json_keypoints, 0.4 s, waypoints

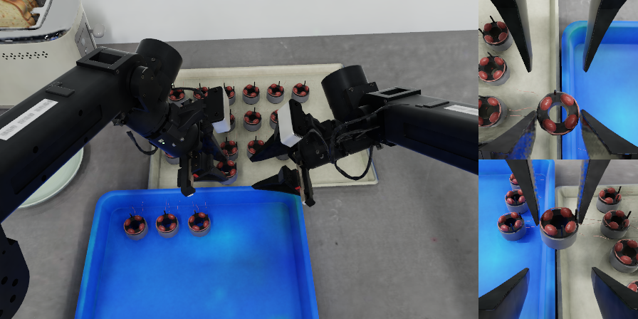R 438 -42 63, 3 83 -55, 100 -4 -2, 50. L 440 18 79, -2 -59 -81, -100 2 2, 35. Camera 74 14 604, 58 -4 -81, -7 -100 0
{"right": {"points": [435.0, -141.8, 129.5, 403.0, -40.4, 63.7, 473.1, -43.4, 62.4]}, "left": {"points": [442.5, 88.9, 175.6, 412.1, 18.6, 79.3, 467.0, 17.8, 78.2]}}

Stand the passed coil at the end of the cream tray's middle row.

{"right": {"points": [434.0, -140.2, 135.0, 401.8, -38.5, 69.7, 471.8, -41.0, 68.9]}, "left": {"points": [442.3, 89.3, 180.8, 418.7, 16.9, 85.9, 458.8, 15.9, 85.2]}}
